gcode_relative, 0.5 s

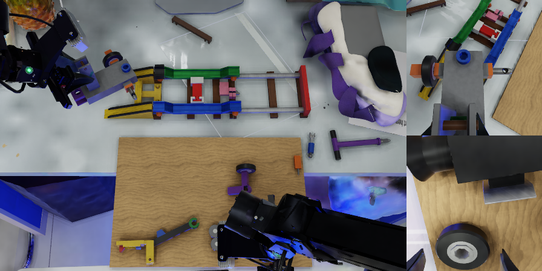R 96 -136 25, 0 0 -100, 100 -4 0, 54. L 396 186 174, 28 -66 -70, -88 -47 9, 22. Camera -5 -2 855, 37 -2 -93, -4 -100 1

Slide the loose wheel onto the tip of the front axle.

T1 G91 G1 X0.7 Y-1.1 Z-3.7 A-0.2 B-0.7 C0.1 S0.0
T2 G91 G1 X0.0 Y0.0 Z0.0 A0.0 B0.0 C0.0 S0.0
